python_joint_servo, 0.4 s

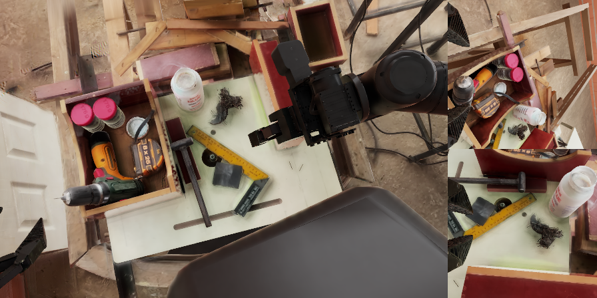R joints -32 -62 58 -130 -134 26 -65, 290 -120 184, 14 28 -95, -1 -96 -28, 30. L joints 51 33 48 -138 31 39 -47, 304 351 269, 61 -49 -62, -58 -81 6, 78. Camera 155 23 923, 19 -7 -98, -36 -93 0
right.servo_j([-0.559, -1.088, 1.006, -2.264, -2.334, 0.453, -1.132])
right.gripper.move(0.030)
left.servo_j([0.896, 0.582, 0.844, -2.417, 0.538, 0.683, -0.824])
left.gripper.move(0.078)

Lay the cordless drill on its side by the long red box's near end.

right.servo_j([-0.495, -1.352, 0.957, -2.316, -2.248, 0.493, -0.887])
left.servo_j([0.819, 0.767, 0.754, -2.196, 0.525, 0.551, -0.979])
left.gripper.move(0.069)
